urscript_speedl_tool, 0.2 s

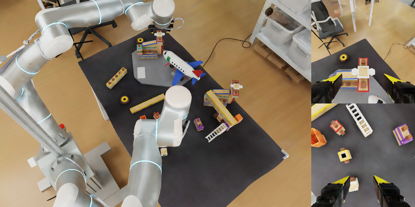R 84 1139 474, 0 100 0, 100 0 -10, 46. L 27 1033 1090, -3 87 50, 100 0 6, 77. Camera 1260, 0 87 50, 100 0 0

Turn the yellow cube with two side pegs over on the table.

speedl(in_tool([0.164, -0.156, 0.107, -0.01, 0.01, -0.95]), a=5) # right
rq_move(119) # right
speedl(in_tool([0.000, 0.000, 0.000, 0.00, 0.00, 0.00]), a=5) # left
rq_move(21) # left
